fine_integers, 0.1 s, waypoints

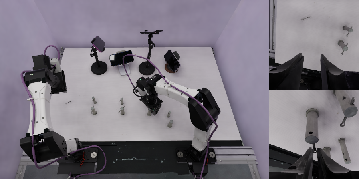R 215 -96 70, 0 0 -100, 62 -78 0, 6. L 266 372 222, 49 10 -87, 21 -98 0, 30. Camera -183 13 960, 52 0 -85, 0 -100 0
21499,-9621,7042,29606,10389,-57,640,26610,37155,22192,-29678,-3091,-7894,3029

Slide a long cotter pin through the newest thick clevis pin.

21757,-9362,7041,29533,10296,-152,0,26610,37131,22171,-29610,-3176,-7882,3034
